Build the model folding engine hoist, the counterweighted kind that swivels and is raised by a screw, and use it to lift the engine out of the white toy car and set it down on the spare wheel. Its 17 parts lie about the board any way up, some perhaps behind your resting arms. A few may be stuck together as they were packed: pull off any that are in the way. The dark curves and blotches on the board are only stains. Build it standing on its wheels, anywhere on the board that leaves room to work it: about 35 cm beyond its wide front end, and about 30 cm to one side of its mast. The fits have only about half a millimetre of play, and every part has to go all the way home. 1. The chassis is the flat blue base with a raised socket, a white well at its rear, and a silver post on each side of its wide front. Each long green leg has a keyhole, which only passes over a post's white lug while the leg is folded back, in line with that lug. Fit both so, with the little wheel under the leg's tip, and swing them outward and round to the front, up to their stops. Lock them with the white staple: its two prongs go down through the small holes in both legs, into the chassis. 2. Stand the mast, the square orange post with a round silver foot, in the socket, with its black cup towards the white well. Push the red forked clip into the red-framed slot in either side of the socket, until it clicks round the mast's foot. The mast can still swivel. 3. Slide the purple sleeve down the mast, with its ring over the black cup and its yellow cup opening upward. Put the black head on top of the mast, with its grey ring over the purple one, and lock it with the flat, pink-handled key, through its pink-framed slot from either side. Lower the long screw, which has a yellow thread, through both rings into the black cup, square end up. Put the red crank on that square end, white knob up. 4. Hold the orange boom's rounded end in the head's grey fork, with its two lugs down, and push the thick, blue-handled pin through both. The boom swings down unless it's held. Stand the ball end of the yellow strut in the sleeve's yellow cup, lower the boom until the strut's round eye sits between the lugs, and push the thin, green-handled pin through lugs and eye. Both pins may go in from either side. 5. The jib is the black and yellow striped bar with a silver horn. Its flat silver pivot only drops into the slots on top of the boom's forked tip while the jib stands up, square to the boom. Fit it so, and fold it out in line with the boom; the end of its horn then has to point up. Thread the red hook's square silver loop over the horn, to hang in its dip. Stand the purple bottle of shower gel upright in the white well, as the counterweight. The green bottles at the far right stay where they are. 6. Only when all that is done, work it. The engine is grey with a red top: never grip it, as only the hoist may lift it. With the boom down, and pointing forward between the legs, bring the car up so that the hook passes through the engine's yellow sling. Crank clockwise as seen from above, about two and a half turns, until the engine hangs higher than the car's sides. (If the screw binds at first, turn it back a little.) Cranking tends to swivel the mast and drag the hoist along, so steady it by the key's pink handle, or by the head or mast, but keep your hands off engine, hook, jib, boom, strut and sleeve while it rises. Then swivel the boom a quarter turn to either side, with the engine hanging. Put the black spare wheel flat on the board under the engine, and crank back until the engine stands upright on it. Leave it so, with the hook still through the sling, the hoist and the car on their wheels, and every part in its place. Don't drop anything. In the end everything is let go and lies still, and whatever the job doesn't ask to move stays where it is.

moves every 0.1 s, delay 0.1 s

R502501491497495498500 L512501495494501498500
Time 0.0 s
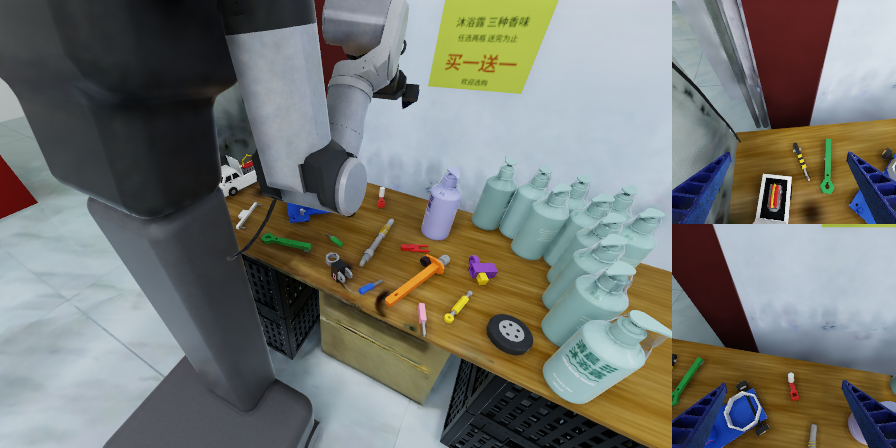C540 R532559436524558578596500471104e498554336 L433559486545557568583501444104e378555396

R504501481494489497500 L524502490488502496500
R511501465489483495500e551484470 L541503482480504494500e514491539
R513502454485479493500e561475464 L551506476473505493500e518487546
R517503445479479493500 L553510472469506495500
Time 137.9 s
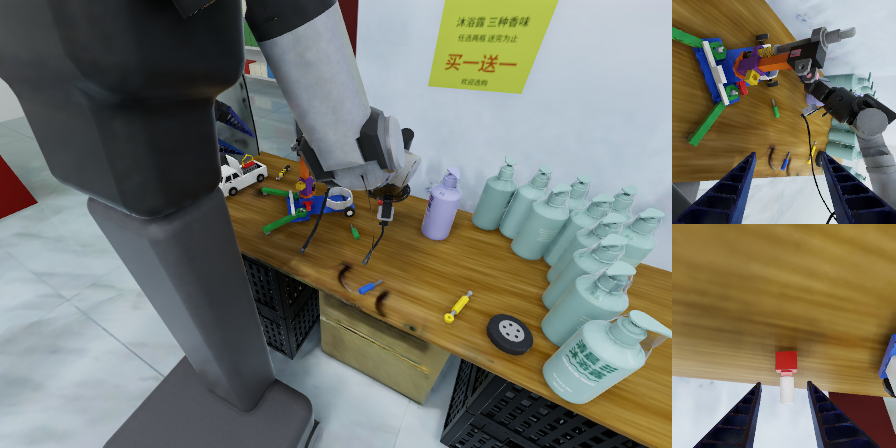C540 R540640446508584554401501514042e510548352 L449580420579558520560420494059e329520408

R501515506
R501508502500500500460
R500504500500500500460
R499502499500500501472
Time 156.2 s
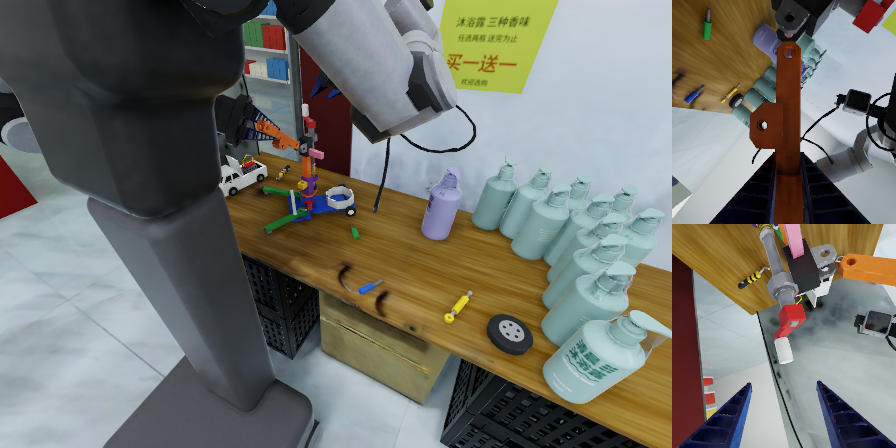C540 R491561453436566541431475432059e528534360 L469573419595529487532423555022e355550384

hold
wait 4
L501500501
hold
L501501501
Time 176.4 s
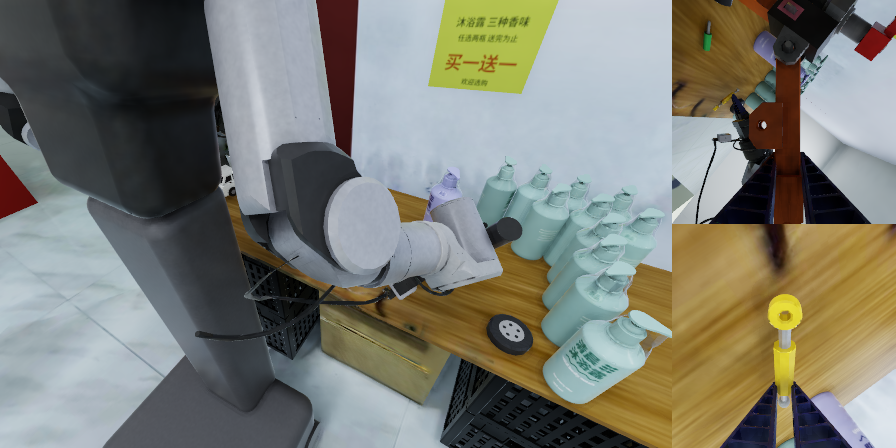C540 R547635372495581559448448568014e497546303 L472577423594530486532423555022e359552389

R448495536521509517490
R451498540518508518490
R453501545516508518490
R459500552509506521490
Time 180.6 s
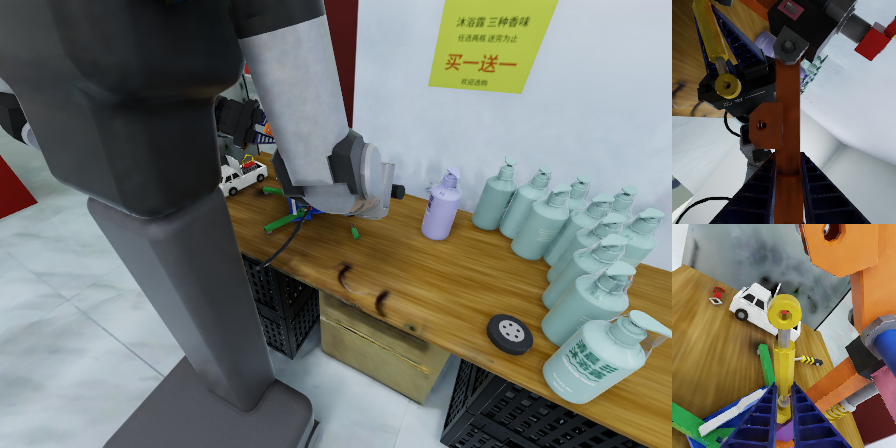C540 R474610436426521564546446571014e502553341 L472577423594530486532423555022e359552389

R500509499
R499508499
R500504500
hold
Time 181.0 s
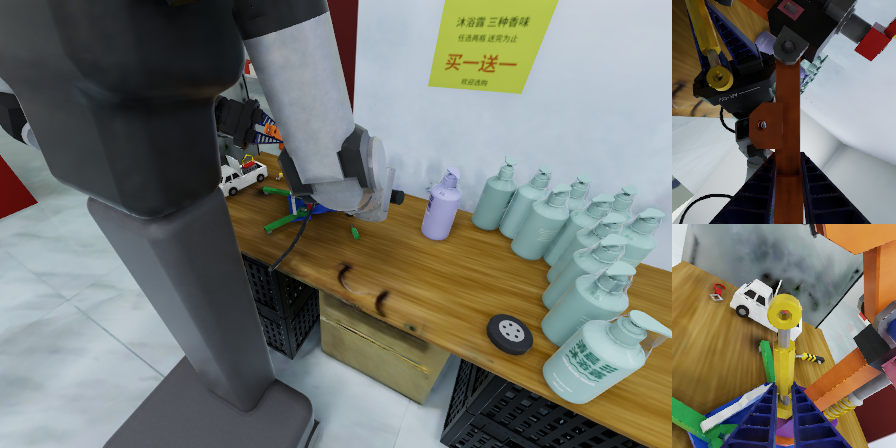C540 R474613436426522564545446571014e503553342 L472577423594530486532423555022e359552388

hold
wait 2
L498503498505500498490
L497506496510500495490
L497508496511500493490
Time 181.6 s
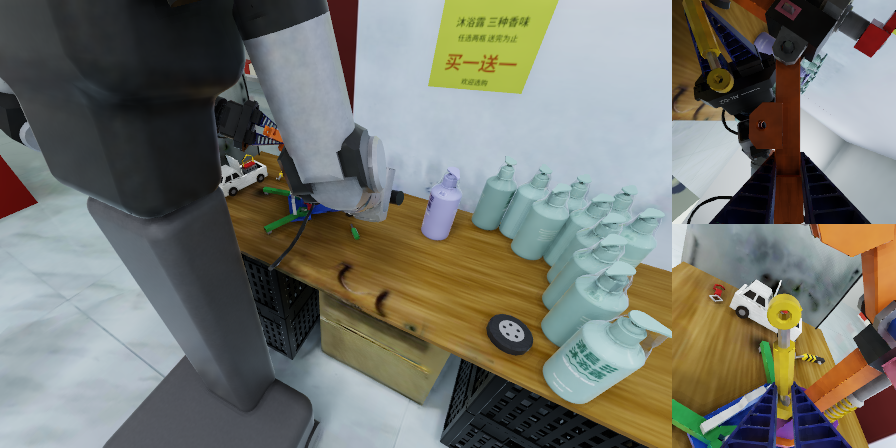C540 R474613436426522564545446571014e503553343 L471578422595528488530418548022e359552386

L497509496511500492490
L497510497511500492490
L497510497511500492490
L497511497512500492490
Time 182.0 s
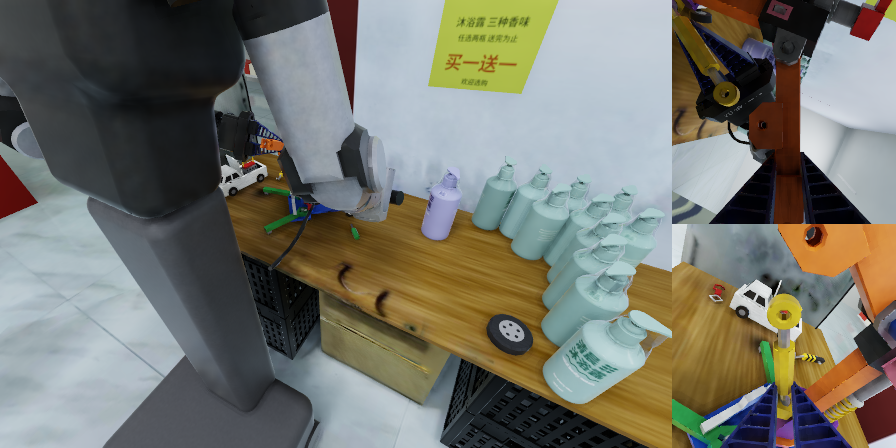C540 R474613436426522564545446571014e503553343 L470582421598518491520407531022e361553381

L498511498512500492490e502501498
L498509499510500493490e500500503
L499509499508500494490
L500505499504500497490
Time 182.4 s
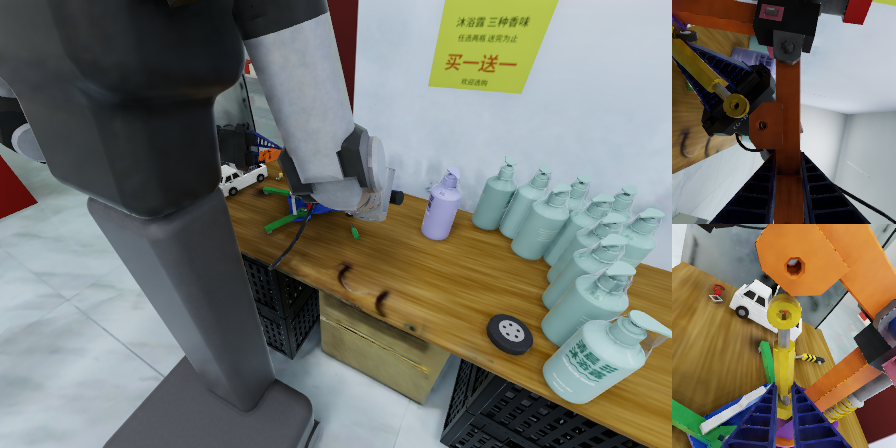C540 R474613436426522564545446571014e503553343 L469586420599509493510402515022e362553379

hold
hold
hold
R500501500502499500490
R500501499504498500490
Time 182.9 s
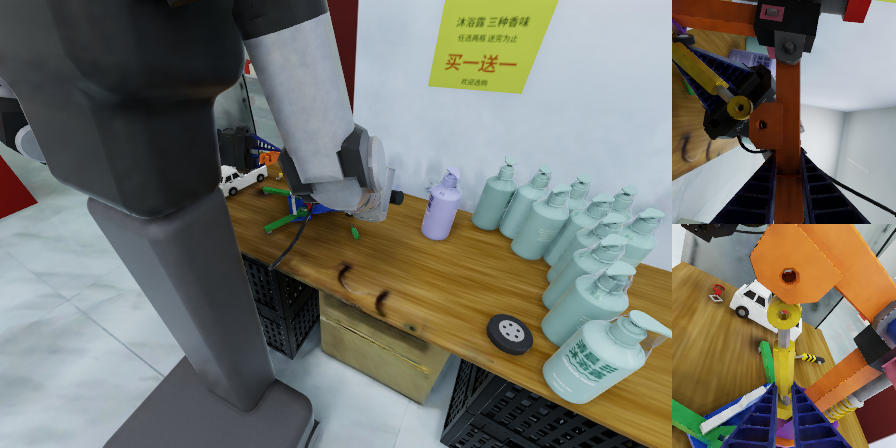C540 R474613436425521563544445570014e503552343 L469587420599509494510402515022e363553379

hold
hold
hold
hold
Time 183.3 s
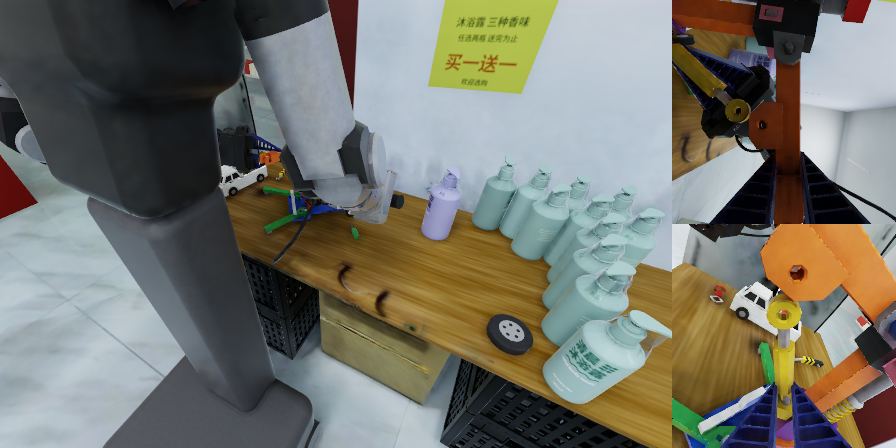C540 R474613436425520563544444570014e504552345 L469587420599509494510402515022e363554379

hold
L500503500504500499514
L499505500507500497500
L499504500504500498496
L499505500503500499495e496499508
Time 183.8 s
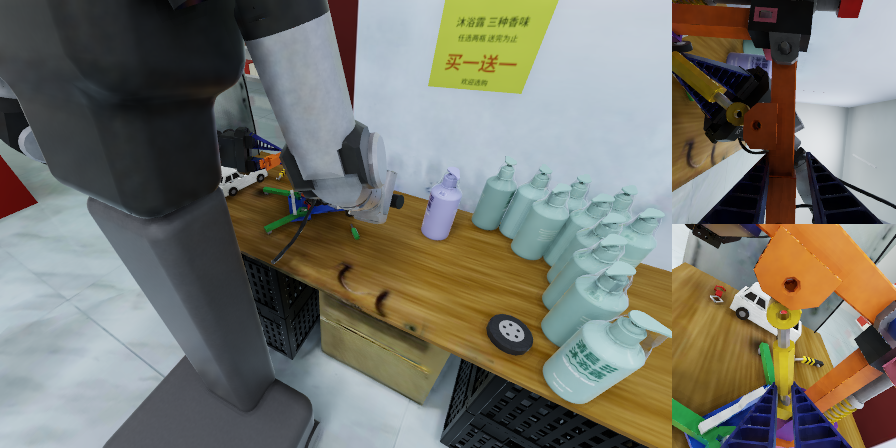C540 R474613436425520563544444570014e504552345 L469588420600506494507401508027e364554380

L500506500506500498495e497499509
L499508499504501499500
L500507499504500498500
L500507500506500497500
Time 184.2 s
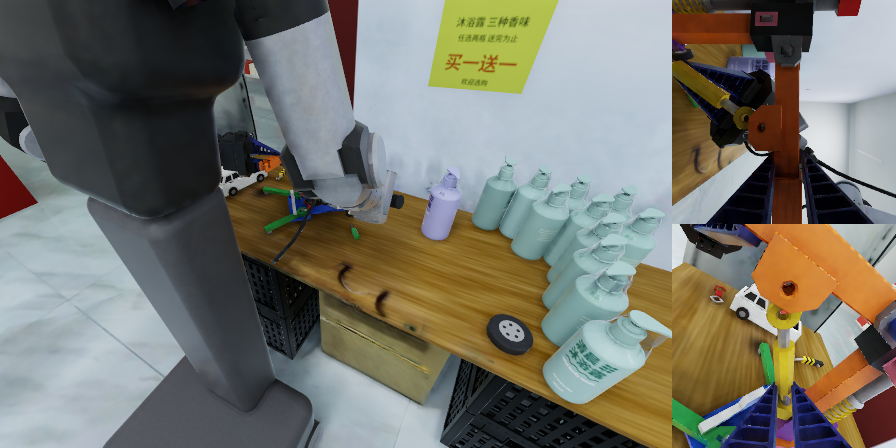C540 R474613436425520563544444570014e504552345 L469590419600505493505400500024e364554382

L500506500503500499500e499500506
L500505501504500499500e498499508
L500507500507500498500
L500506500504500498500
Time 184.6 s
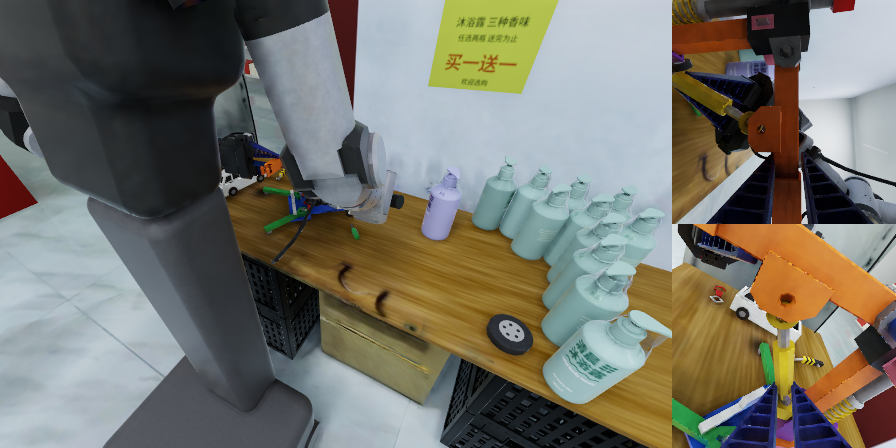C540 R474613436425520563544444570014e504552345 L469592420600503494502400491024e365554383

L500505501504500498500
L500506501506500498500
L500505501504500498500e500500507
L500505501504499498495e500500508
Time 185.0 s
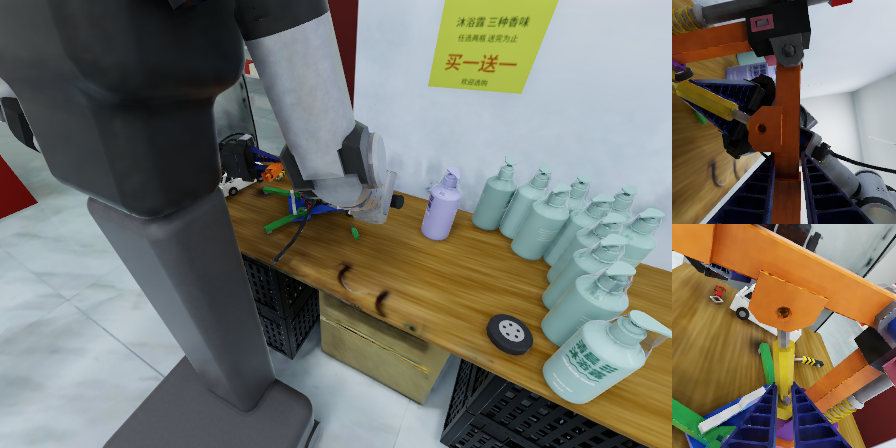C540 R474613436425520563544444570014e504552345 L469593420600499493498401485024e367555385

L500509501506500499495
L500507500504500499495
L500503500501500500495
L499502500499499500495
